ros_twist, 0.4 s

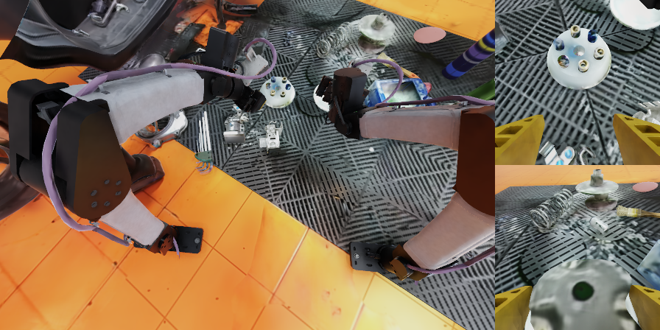R 517 -198 72, 87 -28 -41, -32 -95 -4, 89. L 448 93 103, 47 -47 -74, -70 -71 0, 65. Camera 73 59 560, 29 6 -95, 8 -100 -4

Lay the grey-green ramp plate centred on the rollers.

right_twist: {linear: {x: 0.000, y: 0.000, z: 0.000}, angular: {x: 0.00, y: 0.01, z: 0.00}}
right_gripper: {position: 0.078}
left_twist: {linear: {x: 0.000, y: 0.000, z: 0.000}, angular: {x: 0.00, y: 0.00, z: 0.00}}
left_gripper: {position: 0.066}
